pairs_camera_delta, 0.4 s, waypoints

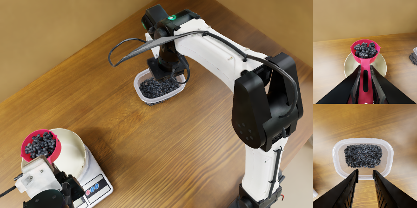R 25 -84 737, -8 30 95, 90 -39 20, 28. L -244 153 552, -48 -48 73, 84 -49 24, 19. Camera 745, 0 -43 -90

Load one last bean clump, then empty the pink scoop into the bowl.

R: grip=+1 | L: position x=+0 y=+2 z=+4 rotation rx=-4.2 ry=-2.3 rz=+2.1 grip=-19
